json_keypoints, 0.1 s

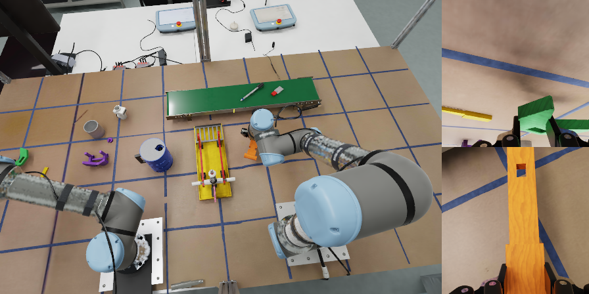R 428 -209 66, 23 -11 -97, -41 -91 0, 38. L 443 945 51, 30 -64 -71, 91 42 1, 30. Camera -36 -11 1019, 42 -3 -91, -11 -99 -2
{"right": {"points": [400.2, -196.8, 181.9, 440.1, -182.9, 65.8, 416.1, -236.1, 65.9]}, "left": {"points": [406.9, 1022.0, 135.4, 465.7, 955.7, 50.8, 420.8, 934.8, 50.5]}}

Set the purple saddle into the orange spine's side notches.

{"right": {"points": [373.2, -159.2, 230.4, 405.3, -152.1, 114.5, 403.4, -172.0, 114.5]}, "left": {"points": [406.8, 1022.0, 135.4, 452.4, 949.6, 50.7, 433.9, 940.9, 50.5]}}
